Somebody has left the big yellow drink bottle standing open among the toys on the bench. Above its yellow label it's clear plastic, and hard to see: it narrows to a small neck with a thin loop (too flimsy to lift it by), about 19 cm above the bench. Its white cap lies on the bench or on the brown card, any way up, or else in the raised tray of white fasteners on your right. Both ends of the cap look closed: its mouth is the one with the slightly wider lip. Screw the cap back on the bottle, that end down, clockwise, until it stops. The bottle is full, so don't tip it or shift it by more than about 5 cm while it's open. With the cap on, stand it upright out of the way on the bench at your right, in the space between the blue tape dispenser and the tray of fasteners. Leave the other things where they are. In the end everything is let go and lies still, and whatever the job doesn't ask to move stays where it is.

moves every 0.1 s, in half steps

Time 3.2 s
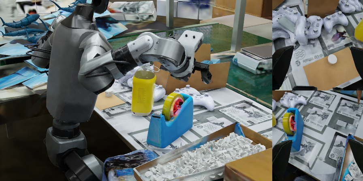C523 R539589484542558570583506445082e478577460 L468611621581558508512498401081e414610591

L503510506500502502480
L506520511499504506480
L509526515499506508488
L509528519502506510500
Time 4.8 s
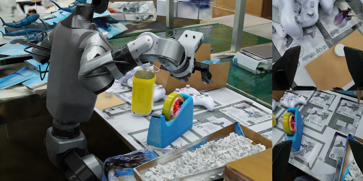C523 R539589484542558570583506445082e478577460 L473630623566574491491496400061e414606596

L502526487505518515500e496482511
L502524486504518513500
L501524482504520511500
L500522480504520511500
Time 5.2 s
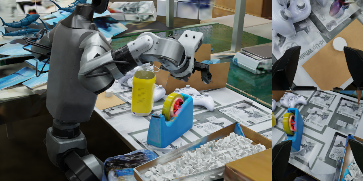C523 R539589484542558570583506445082e478577460 L473634621559580487482497402061e414604597

L499520482506518511500
L499516484506516511500
L500514486506516509500
L498512486505516507500
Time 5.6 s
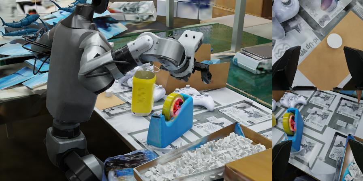C523 R539589484542558570583506445082e478577460 L473638617551584481471496404061e414602599

L498512488505514507500
L498508490507512507500
L499506492507512505500
L499506494505510503500
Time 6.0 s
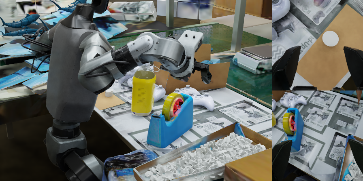C523 R539589484542558570583506445082e478577460 L472640614547586479465496406061e413601599

L499504494505508503500
L499504494505508503500
L499502494507508503500
L499502496507508503500
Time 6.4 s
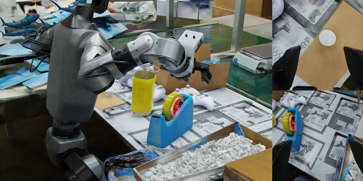C523 R539589484542558570583506445082e478577460 L472642613544587478461497408061e413601599

L499502496505508503500
L500502498505506503500
L499502496504506501500
L499502496504506501500
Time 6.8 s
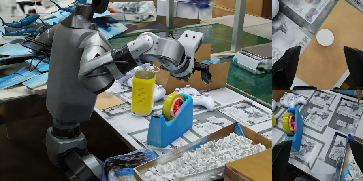C523 R539589484542558570583506445082e478577460 L471643611542588478458497409061e413600599

L499502496504508501500
L501502496505508503500
L502502498505508503500
L500502498504506501500
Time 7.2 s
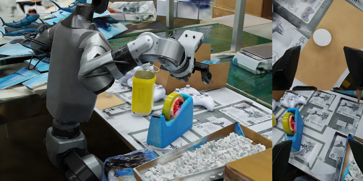C523 R539589484542558570583506445082e478577460 L471644610539589477455496411061e413600600

L500502498504506501500
L502500498504506501500
hold
hold
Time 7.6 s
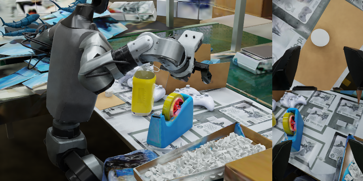C523 R539589484542558570583506445082e478577460 L471644609538589476453496412061e413600600

L503496504
L503496504
L501498504
hold
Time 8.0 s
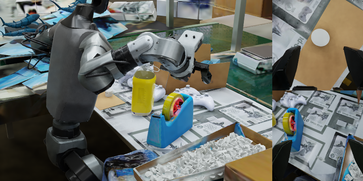C523 R539589484542558570583506445082e478577460 L471644609537590477452497412061e414600600

hold
hold
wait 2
L504512497500500500491
L508522497500500500491
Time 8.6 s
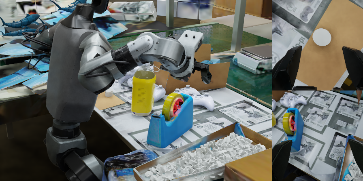C523 R539589484542558570583506445082e478577460 L471645610538590478452498412056e414600600

L509532492500500500495
L508534490
L507536491
L507534491
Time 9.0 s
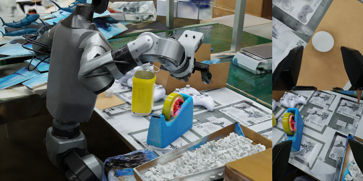C523 R539589484542558570583506445082e478577460 L473650609538590478453499412053e415602600

L507528493
L507524491
L508524490
L508524490
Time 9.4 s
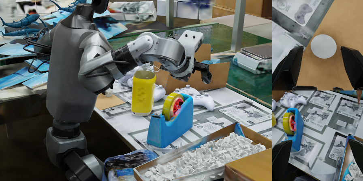C523 R539589484542558570583506445082e478577460 L474654608538590478453499412053e416604600

L508522490
L505520491
L503512493498500500460
L501506496498500500460
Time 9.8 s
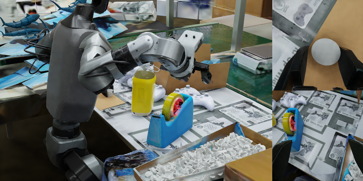C523 R539589484542558570583506445082e478577460 L475657608538590479453499412036e417605600

L501504494498500500461
L499502494498500500467
L499502494498500500467
L499502494496500501467
L501490494
